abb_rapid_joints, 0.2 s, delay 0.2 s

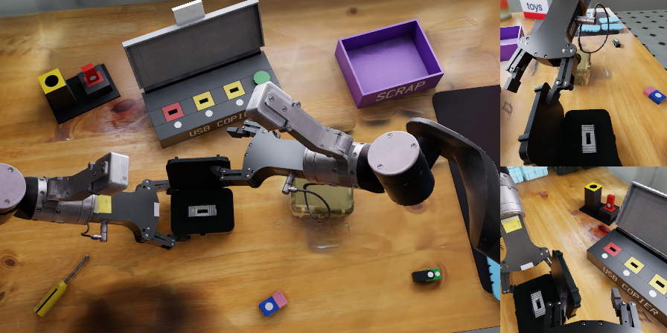R joints 37 43 -62 -103 45 25 15, 427 27 87, 35 79 -51, 91 -41 -2, 57. L joints -21 51 44 -89 -24 1 -60, 357 109 18, 0 -84 -54, -100 0 0, 62. Camera 125 14 812, 36 -2 -93, -5 -100 0
T_ROB_R: MoveAbsJ [36.9,43.0,-61.9,-102.8,45.1,25.2,15.5], vmax, fine, tool0;
T_ROB_R: g_MoveTo 56.9;
T_ROB_L: MoveAbsJ [-21.2,51.1,43.6,-88.6,-23.8,1.2,-60.4], vmax, fine, tool0;
T_ROB_L: g_MoveTo 61.9;

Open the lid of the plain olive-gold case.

T_ROB_R: MoveAbsJ [35.4,53.5,-59.4,-107.6,47.0,21.7,20.6], vmax, fine, tool0;
T_ROB_R: g_MoveTo 70.3;
T_ROB_L: MoveAbsJ [-20.8,51.0,43.6,-88.6,-23.7,0.3,-60.3], vmax, fine, tool0;
T_ROB_L: g_MoveTo 70.6;
